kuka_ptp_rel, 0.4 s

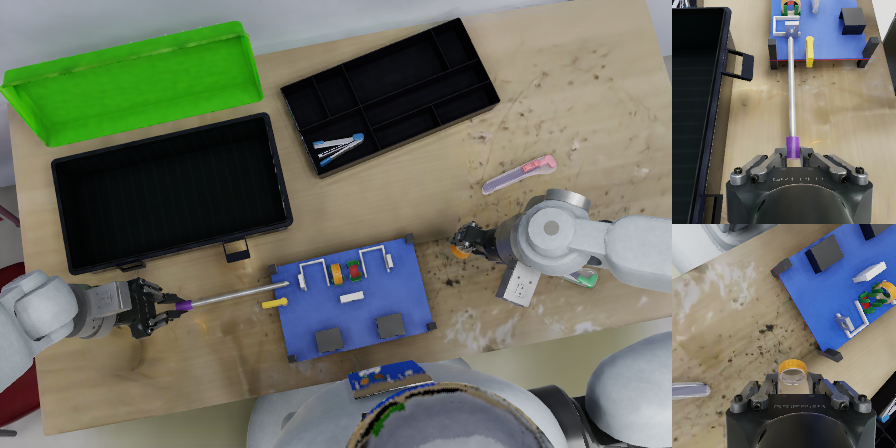R joints -28 18 -56 126 -44 -5 -49, 267 -200 93, 19 23 -96, 50 81 29, 33. L joints -15 -16 109 -100 -29 -4 28, 274 270 46, 0 -50 -86, -100 0 0, 16. Camera 95 49 1343, 20 -4 -98, -21 -98 0

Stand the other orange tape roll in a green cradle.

R: PTP_REL {A1 -4.49, A2 4.43, A3 10.69, A4 -7.97, A5 29.37, A6 0.80, A7 1.93}
R: GRIP(0.0)
L: GRIP(0.0)
